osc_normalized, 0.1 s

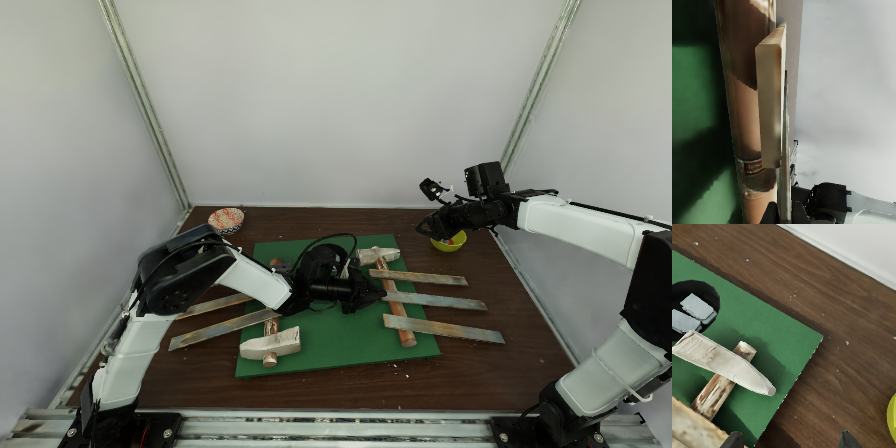R 413 -229 194, 56 49 -67, 66 -75 0, 46. L 275 -108 84, 10 -96 -27, 5 -26 96, 5. Camera -167 7 665, 77 0 -63, 1 -100 1

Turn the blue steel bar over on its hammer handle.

[0.000, 0.000, 0.000, 0.000, 0.000, 0.000, -0.04, -0.001, 0.001, -0.006, 0.000, 0.000, 0.000, 1.00]
